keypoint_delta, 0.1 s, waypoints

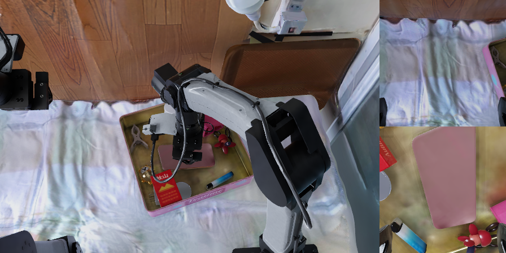R -1 724 394, 1 100 2, 7 -2 100, 92. L -322 498 374, -5 88 47, 100 2 6, 98. Camera 823, 0 85 53, 100 0 0

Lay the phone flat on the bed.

R502494515508499489484503503 L500500500
